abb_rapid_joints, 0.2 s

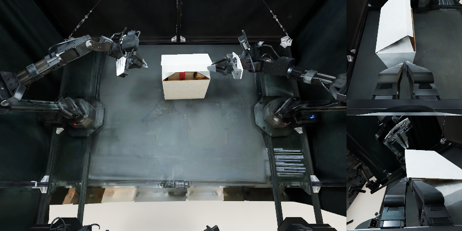R joints -44 -24 57 120 53 -99, 119 -116 277, -1 100 0, 83 1 -55, 2. L joints 35 -28 28 -32 51 46, 125 140 280, 2 -74 -67, -100 0 -2, 0. Camera -315 26 1022, 30 0 -95, 0 -100 0
T_ROB_R: MoveAbsJ [-44.5,-24.2,56.8,119.6,53.1,-99.1], vmax, fine, tool0;
T_ROB_R: g_MoveTo 2.5;
T_ROB_L: MoveAbsJ [35.4,-27.7,28.3,-32.0,51.3,45.9], vmax, fine, tool0;
T_ROB_L: g_MoveTo 0.0;

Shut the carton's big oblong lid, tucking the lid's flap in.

T_ROB_R: MoveAbsJ [-43.1,-23.0,58.8,121.9,54.0,-113.4], vmax, fine, tool0;
T_ROB_R: g_MoveTo 0.0;
